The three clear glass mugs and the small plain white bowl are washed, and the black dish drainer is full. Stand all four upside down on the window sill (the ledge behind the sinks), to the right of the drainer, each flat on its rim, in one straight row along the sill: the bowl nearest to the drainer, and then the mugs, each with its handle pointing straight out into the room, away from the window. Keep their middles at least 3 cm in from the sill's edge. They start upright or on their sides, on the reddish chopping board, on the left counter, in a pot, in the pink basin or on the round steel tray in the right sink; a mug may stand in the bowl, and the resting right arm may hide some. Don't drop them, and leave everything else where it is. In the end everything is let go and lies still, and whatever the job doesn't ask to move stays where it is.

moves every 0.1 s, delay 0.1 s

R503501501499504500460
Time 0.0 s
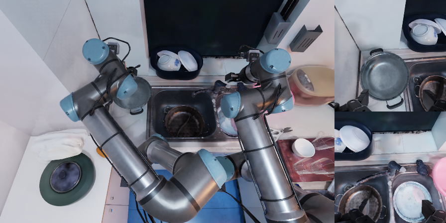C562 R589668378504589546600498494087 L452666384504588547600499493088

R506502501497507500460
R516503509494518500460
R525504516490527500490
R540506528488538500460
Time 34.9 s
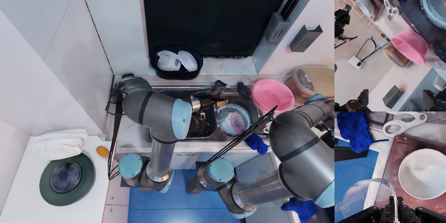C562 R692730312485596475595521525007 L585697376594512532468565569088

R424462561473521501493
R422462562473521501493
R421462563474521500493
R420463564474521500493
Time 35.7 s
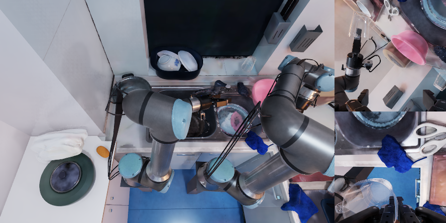C562 R658714342469579447595526482007 L585697375594512532468565569088

R417464567474523500493
R417464567474523500493
R417464567473525500493
R417464568473525499493
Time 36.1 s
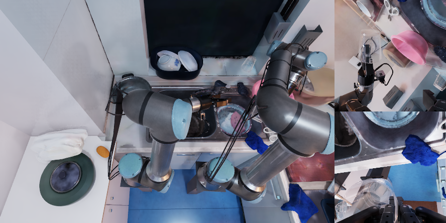C562 R639705359457566439589520460007 L585697375594512532468565569088

R422467563473525499493
R428470558474525499493
R444477546478522500493
R458483534482518500493
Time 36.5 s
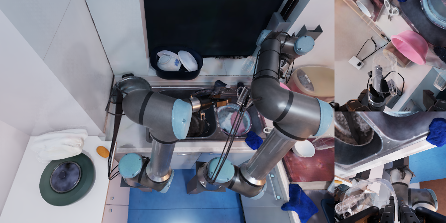C562 R621697375444552436578509439007 L585697375594512532468565569088

R473489522487513500493
R484494513492508500493
R492497507495504500493
R496499503498502500493
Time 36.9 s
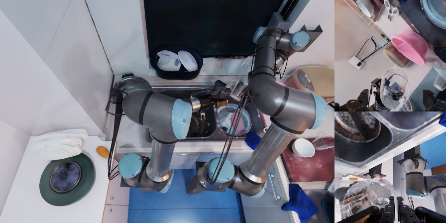C562 R613694382436544438570502429007 L585697375594512532468565569088

R498500502
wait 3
L502500503
L505501505499501499500
L512502510498502498500
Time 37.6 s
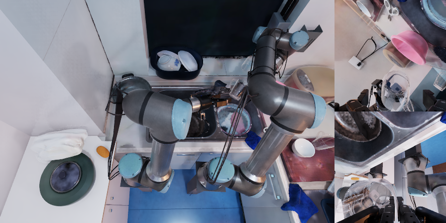C562 R613693382435544438569501428007 L586697376594512532468565569088

L519504513497503497500
L526504515498503498500
L532505515498502498500
L533504514
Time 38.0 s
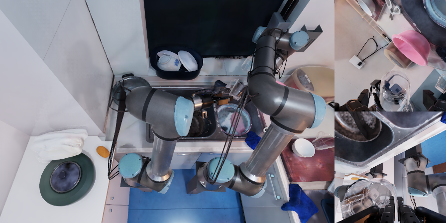C562 R613694382435544438569501428007 L589698378595511530470567568088

L533504513
L529503511
L525503509
L519502507
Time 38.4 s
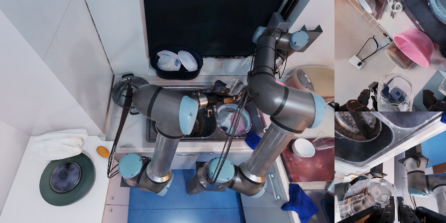C562 R613694382435544438569501428007 L598699381595511529471568568088

L514502505
L509501503
L505501502
L503500501
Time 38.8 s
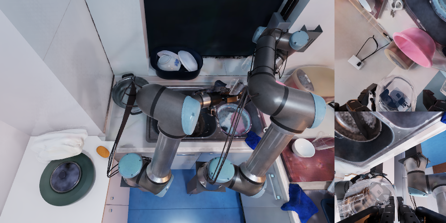C562 R613694382435544438569501428007 L601699382595511529471568568088

hold
hold
hold
L500500500500500500460
L500500500500501500460
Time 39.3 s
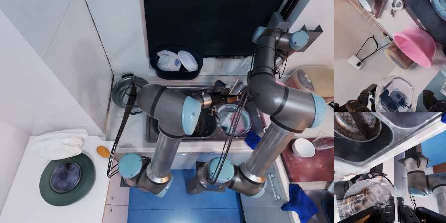C562 R613694382435544438569501428007 L601699382595511529471568568088

L500500500500500500460
hold
L500500500500500500460
L500499500500500500460
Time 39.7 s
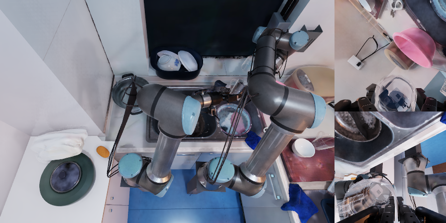C562 R613694382435544438569501428007 L601699382595511529471568568068

L500499500500500500460
L500499500500500500460
hold
hold
R500499500500500500528
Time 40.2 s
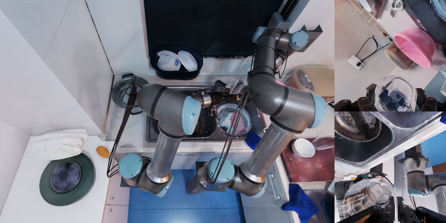C562 R613694382435544438569501428007 L601699382595511529471568568068

R500499500500500500528 L500499500
R500499500500500500528 L499499499
R500499500500500500528
R504497504500500500525
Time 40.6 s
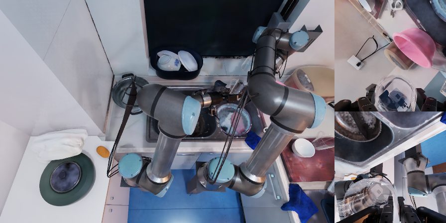C562 R613693382435544438569501428026 L601699383595511529471568568068

R508494509500500500510
R520489517501499497500 L500499499
R530486523503499495500
R548497509510496486500 L501500504498499499490
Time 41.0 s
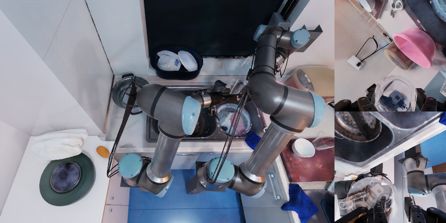C562 R615692384435544438570501428035 L601699382595511529471568568068

R563509493516494477500 L502501507494497498490
R575524475520493472500 L504504520486491496490
R583533461522492469500 L506507531479486494490
R587541452522493470500 L509511547470480491490
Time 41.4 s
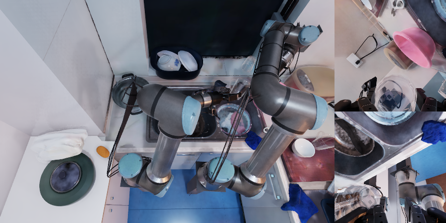C562 R628693383446560441573497431035 L602699384594511531470572563068

R588545447521493471500 L511513559464475489490
R588548443520494473500 L513515569461472486490
R587550441519494475500 L515516575460469485490
R586552439519494476500 L517517579460468483490
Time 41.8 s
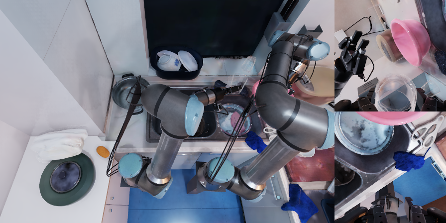C562 R648703371467580450575490434035 L605702397588515545467588535068

R585553438518495477500 L518518581461466482490
R584553438518495477500 L520519581461466481490
R582554438518495478500 L521519581462465481490
R580554438517495478500 L522519581463466480490
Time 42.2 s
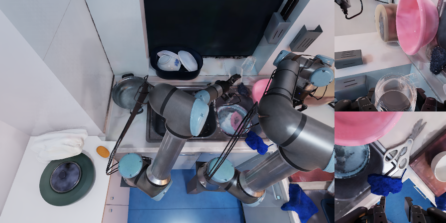C562 R668716356487592462575485436035 L610706416575523561475597495068

R579555438517495478500 L523519580464465479490
R570551444517496479500 L524519580464466478490
R563547449516496480500 L525520579465466478490
R546540462513497484500 L526520578465466477490
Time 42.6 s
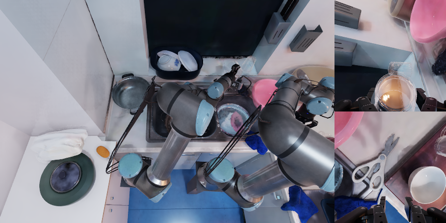C562 R689731339508597477574479436035 L617711438559535573500590457068

R532534473509498489500 L526521576466466476490
R518523483506499493500 L527521574466466476490
R510515490503499496500 L527522573466466475490
R504510494 L527523570466467474490
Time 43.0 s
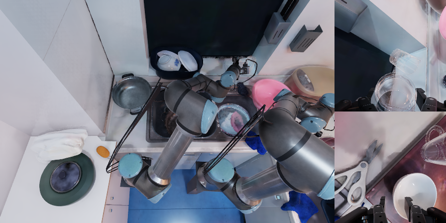C562 R696738333517597484573477436035 L624716456545548575531571437068

R502506497 L527523568466468474490
R501504498 L525523561468470475490
R500502498 L522522555470472476490
R500502499 L519521546473475478490
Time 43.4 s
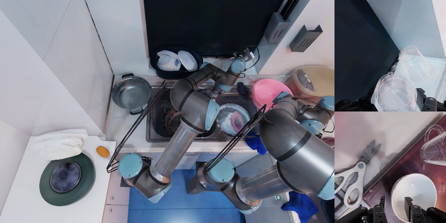C562 R696739333518597485573476436035 L630721470538559571557546432068

R500502499 L517521540475478479490
L515521532477480480490
L512521527478481481490
L509523519482484484490
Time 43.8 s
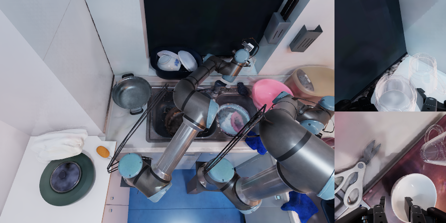C562 R696739333518597485573476436035 L635726481536569563577517439068

L506525512485487487490
L503524507490492491490
L502522504494495495490
L501516502497497497490
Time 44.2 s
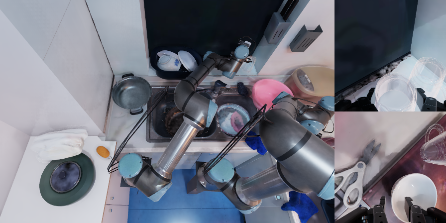C562 R696739332518597485573476436035 L637731483536572559583503445068

L501510501
L500506501
L500503501
L500503501
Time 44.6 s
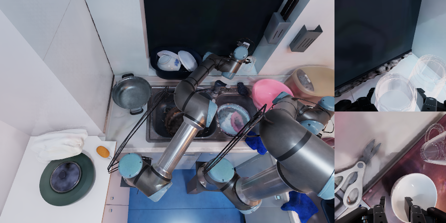C562 R696739332518597485573476436035 L637733484536573558585500447068

L500503500
L500503500
L500502500
L500502500
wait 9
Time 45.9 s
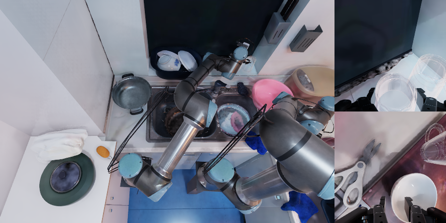C562 R696739332518597485573476436035 L637734484536573558585500447068

hold
L500501500
L500502500
L500503500
L500504500
L500504500
L500505500
L500506500
L500505500
L500505500
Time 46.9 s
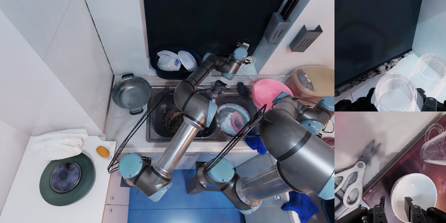C562 R696739332518597485573476436035 L637735484536573558585500447068

L500505500
L500505500
L500505499
L500505499
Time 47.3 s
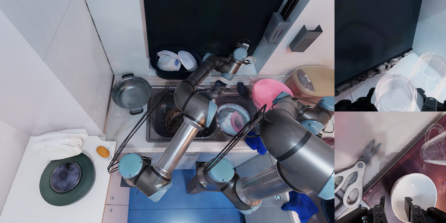C562 R696739332518597485573476436035 L637736484536573558585500447068

L500505499
L500505500
L500505500
L500505500
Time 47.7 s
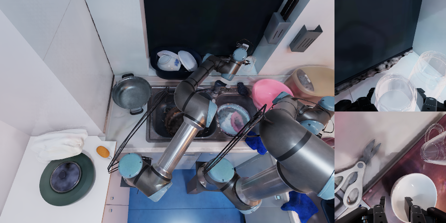C562 R696739332518597485573476436035 L637737484536573558585500447068

L500505500
L500505500
L499506499
L500500500
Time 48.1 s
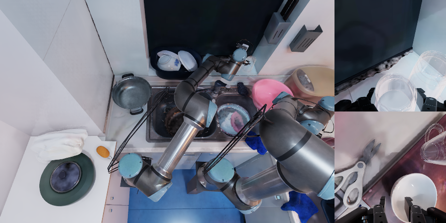C562 R696739332518597485573476436035 L637737484537572559585500447068

hold
L500499500
L500498500
hold
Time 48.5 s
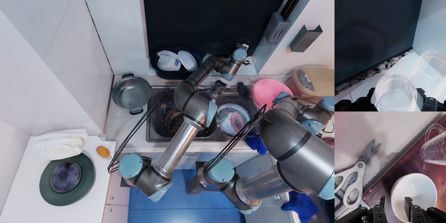C562 R696739332518597485573476436035 L637737484536573558585500447068

hold
hold
hold
R499503498501500501500 L500500500500500500514
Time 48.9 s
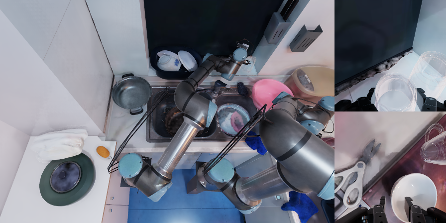C562 R696739332518597485573476436035 L637737484536573558585500447068

R498506497502500501500 L500500500500500500513
R497514495503500501500 L500500500501500500513
R497521493504500502500 L500500500501500500513
R499527494504500501500 L499497499501500500509
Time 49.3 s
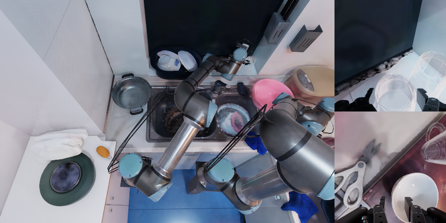C562 R696740332518597486573478436035 L637737484536573558585500447076

R501531494503500501500 L498495497
R502529495 L497488494
R503526496 L496480491
R502520497 L495477490
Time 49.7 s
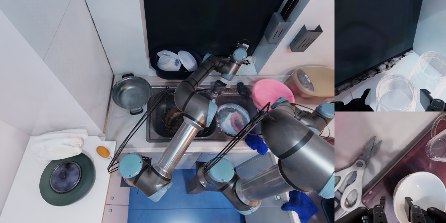C562 R696747331517598489573480435035 L637736484536572559585501447081

R502515498 L495477489
R501510498 L496481491
R500506499 L497485493
R500504499 L498490495
